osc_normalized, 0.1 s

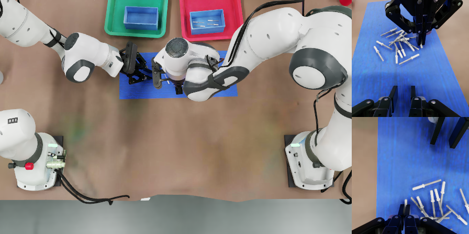R 268 -16 16, 1 0 -100, 99 11 0, 5. L 313 104 17, -7 -69 -72, -99 11 0, 24. Camera -158 -23 1257, 23 1 -97, 0 -100 -1

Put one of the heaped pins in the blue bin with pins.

[-0.014, -0.017, 0.042, 0.000, 0.000, 0.000, 0.99, 0.000, 0.000, 0.000, 0.000, 0.000, 0.000, 0.44]
